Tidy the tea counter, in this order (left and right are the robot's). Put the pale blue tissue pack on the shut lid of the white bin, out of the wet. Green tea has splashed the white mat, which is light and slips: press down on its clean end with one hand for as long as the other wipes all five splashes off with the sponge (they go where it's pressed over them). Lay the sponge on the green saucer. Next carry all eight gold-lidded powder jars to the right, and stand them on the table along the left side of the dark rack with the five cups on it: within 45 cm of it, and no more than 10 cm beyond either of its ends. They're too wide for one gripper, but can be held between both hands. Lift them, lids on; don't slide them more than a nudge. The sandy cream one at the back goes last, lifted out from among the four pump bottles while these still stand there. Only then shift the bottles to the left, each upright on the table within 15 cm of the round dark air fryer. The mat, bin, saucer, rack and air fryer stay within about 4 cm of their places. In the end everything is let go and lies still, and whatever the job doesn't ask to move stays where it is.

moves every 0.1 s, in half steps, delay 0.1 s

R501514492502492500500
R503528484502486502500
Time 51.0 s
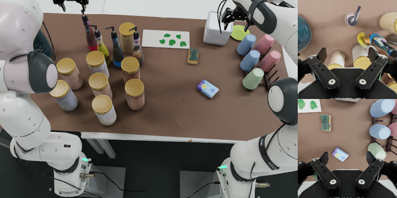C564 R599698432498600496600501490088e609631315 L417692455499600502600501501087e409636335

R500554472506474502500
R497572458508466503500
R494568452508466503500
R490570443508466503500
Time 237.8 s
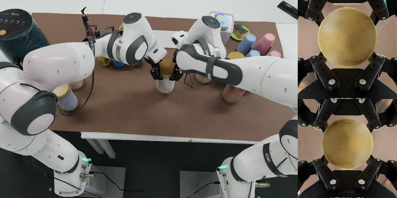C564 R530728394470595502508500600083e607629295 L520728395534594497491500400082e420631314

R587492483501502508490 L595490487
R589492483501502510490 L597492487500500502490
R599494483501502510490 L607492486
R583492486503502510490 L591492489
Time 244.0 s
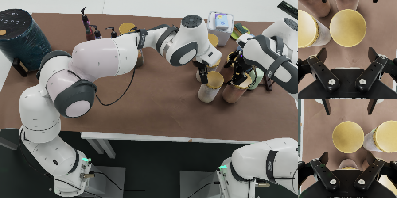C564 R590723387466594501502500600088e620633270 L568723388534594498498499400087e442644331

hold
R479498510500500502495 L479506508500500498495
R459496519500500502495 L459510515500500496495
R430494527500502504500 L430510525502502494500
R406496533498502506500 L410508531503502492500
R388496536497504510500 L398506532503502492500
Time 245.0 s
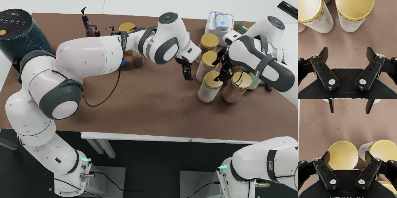C564 R576722391466594503504498600082e619631274 L551726393538593496495497400082e433638327

R404504531495502510500 L423500512506500496500
R402506529495502510500 L419498510506500496500
R398506530495502510500 L416494506506500494500
R386506531495504510500 L406494507504500494500
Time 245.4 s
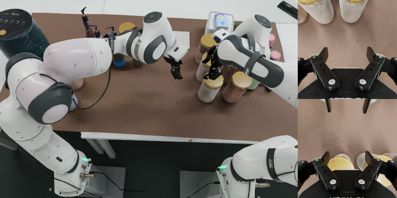C564 R564723394464593504504497600082e617630280 L539726395540592495494497400082e427635322

R402506527495504510500 L422496508504500496500
R398508528495502510500 L418494506
R396510528495502510500 L416492502504500498500
R386510529495504510500 L408492499504500496500
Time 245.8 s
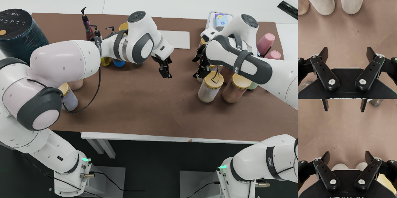C564 R553724397462592505505497600082e614629285 L527725396542591496494498400082e421632316

R401510523495504510500 L422492498
R397512524493502511500 L417490494
R393514524493502511500 L413488492502502498500
R384514525493504511500 L405486493
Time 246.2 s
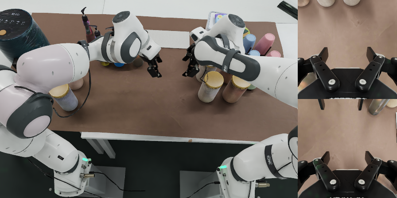C564 R541725399461592505506497600082e611629291 L515725397544590496494499400082e416631310

R399512522495504510500 L421488496
R395514520495502510500 L419488494
R391514518495502510500 L417486492502502498500
R383514517493502511500 L407486491
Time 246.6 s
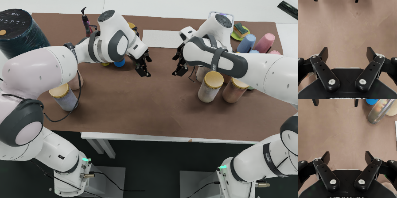C564 R529726401459591506507497600082e607629297 L503723396545589496493499400082e411630304

R397512514493502509500 L423488494
R395512512493504509500 L421486492
R390512510495504508500 L419486492502500498500
R380512509495504508500 L409484493
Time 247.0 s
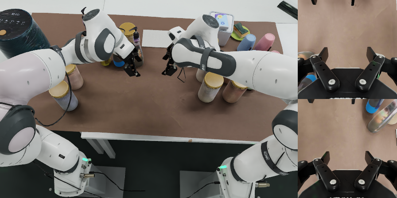C564 R517727402458590506508497600082e603629302 L491722396546589495493499400082e407630298

R398512506495502508500 L423486494
R396514504493502509500 L419486494502502498500
R394514504494502506500 L415486492
R384514503494502506500 L405486493
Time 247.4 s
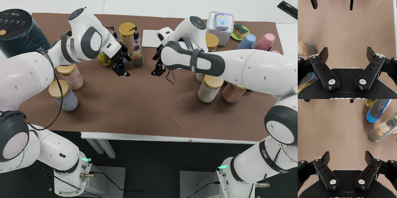C564 R505728402456589506509497600082e599631307 L480720395547588495492498400082e403630292

R400514501494502506500 L421488496
R400516499494502504500 L415488494504500502500
R400516497 L409490495
R389514494 L395490494
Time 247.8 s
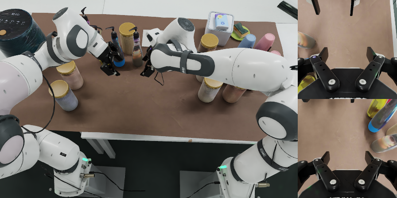C564 R493728401453588506510499599082e594632311 L469718395550586494492498400082e400631288

R405514495 L411492495504502506500
R401514493 L409492495504502506500
R399516491 L405492495502502506500
R391514488498500502500 L393492494502502506500
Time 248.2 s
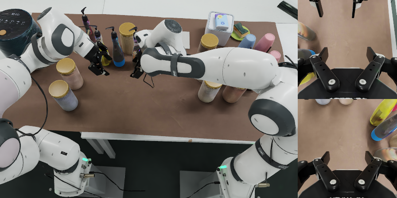C564 R481728399453588506510499599082e590634315 L458716394552585494492499400082e398632283

R405514491 L410494497503502508500
R405516487 L407494495503502508500
R403514485 L403496491503502508500
R392512480 L393496490503502508500
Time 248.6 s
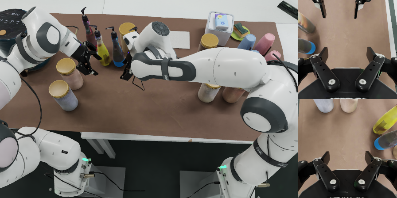C564 R469728396453588506510499599082e585637318 L446715393553584494491499400082e397633281

R407514485 L409496493503500508500
R402514481 L407498491503500508500
R400516479 L403500487503500508500
R392514474 L391500486503500508500
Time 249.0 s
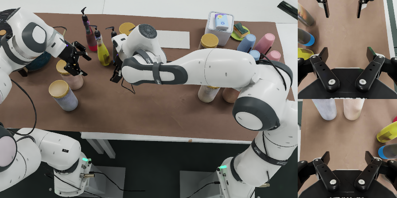C564 R458727393452588506510498599082e580640321 L434715392554584494490499400082e396634278

R408514479496502500500 L407500487503500508500
R408514475 L407502485503500508500
R406514475 L404504481501502510500
R399514469 L394508478501502510500
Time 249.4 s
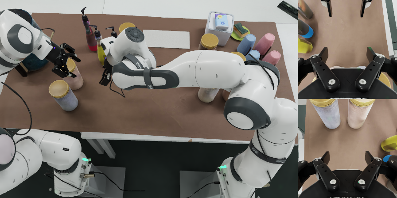C564 R446727388451587507511499599082e575643323 L422715390555583494490500401082e395635277

R414516474 L408506483501500510500
R412518472 L406508481501500508500
R410518473 L404512475501500510500
R401516467 L395516470499500510500
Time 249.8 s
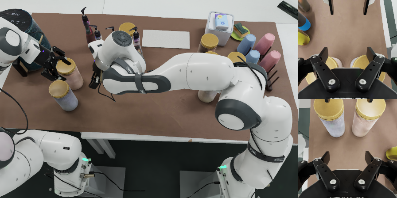C564 R435726384451587506511499599083e569647324 L411717387556583494490500401082e395635276

R416516472 L410512475499500510500
R416518472 L416518470499500510500e493504488
R422520476 L422522470499500510500e493504488
R424518478 L428524469499500510500
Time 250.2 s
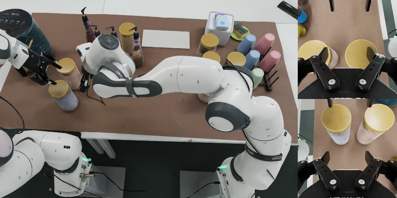C564 R424725379451587506511499599083e562652324 L401720383556582495490501401082e395635275

R430518479 L436524471499500510500
R436520481 L442522472499500510500
R453522487 L452516477499500510500
R459522489 L456514479499500510500
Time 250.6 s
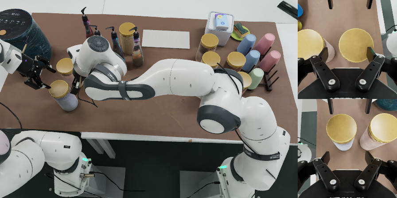C564 R417725376451587506511500599083e557657325 L394723380557582495490501401082e394636274

R463522489 L460514479499500510500
R465520487 L460514479499500512500
R465520485 L460514479499500512500
R467520484 L460514479499500512500
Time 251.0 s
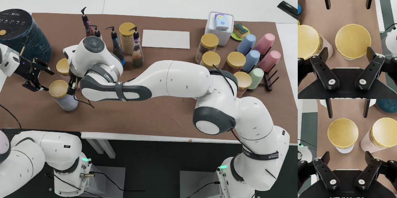C564 R413725376451587505511500599083e555660325 L392725378557582495489501401082e394636274

R467522484 L460514479499500510500
R471522486 L465512483499500510500
R477522490 L467508484499500510500
R481524491 L471506488499500512500
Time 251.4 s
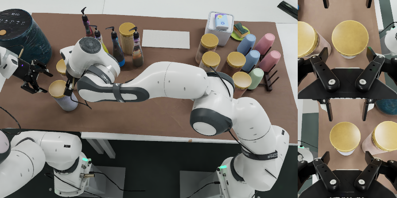C564 R411724374450587505511500599083e553662325 L390726377557582495489501401082e394636273

R485524491 L471504490499500512500
R485522491 L473504490499500512500
R487522491 L473504490499500512500
R485518491 L477500494499498508500
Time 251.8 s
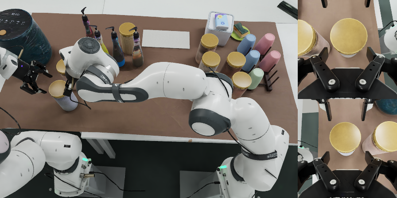C564 R410725374451587505511500599083e552663325 L389727376556583494488500401082e394636273

R490514495 L486498497500498506500
R494506498 L492496501
L498498502
R502496502
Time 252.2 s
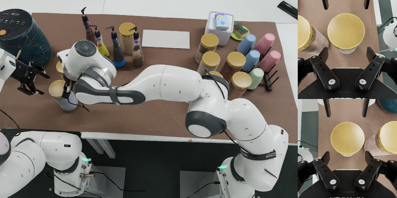C564 R408728373452588505511500599083e550666325 L387727375553584494488500401082e394636272

R504496502
R504498500
R504500498
R504500498
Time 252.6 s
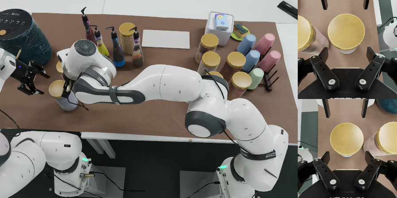C564 R408727374452588505511500599083e550666325 L387726375553585494489500401082e394636272

R504500498
R504500498
R504500498
R504500498
R504524498 L502526502
R504546498 L504548502
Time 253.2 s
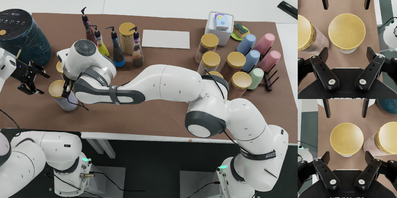C564 R408727374452588505511500599083e549666325 L387727375553585494489500401082e394636272

R498568498 L508570499
R490576503 L508580497
R488562505 L504564498
R477550508 L510554499
